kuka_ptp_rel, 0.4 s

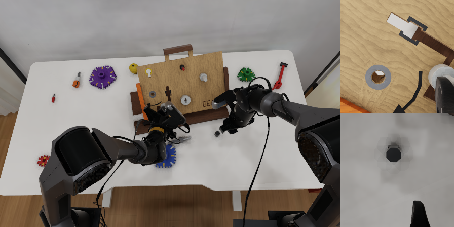R joints 21 111 -61 -1 43 -9, 312 -186 100, 0 -1 -100, 52 -85 0, 40. L joints -52 121 -47 -60 -47 73, 366 66 121, 84 -5 -54, -46 -61 -65, 12. Camera 14 -10 873, 41 6 -91, 2 -100 -6

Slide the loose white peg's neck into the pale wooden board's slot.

R: GRIP(40.9)
L: PTP_REL {A1 -0.79, A2 0.85, A3 -2.16, A4 -1.94, A5 0.40, A6 1.76}
L: GRIP(9.2)
